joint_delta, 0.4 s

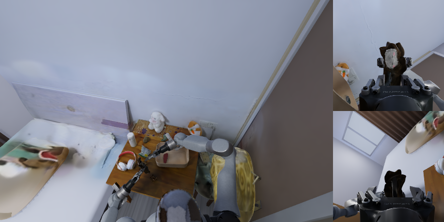R joints -149 -74 82 72 125 -26 -57, 445 160 320, -34 90 -26, 58 -2 -81, 80. L joints 93 -53 -31 -96 -88 20 59, 398 176 276, 58 -72 38, -57 -2 82, 38. Camera -63 31 1343, 69 -4 -72, -8 -100 -2

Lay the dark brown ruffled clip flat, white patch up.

R589564443569529494571501 L579559471414553502391462
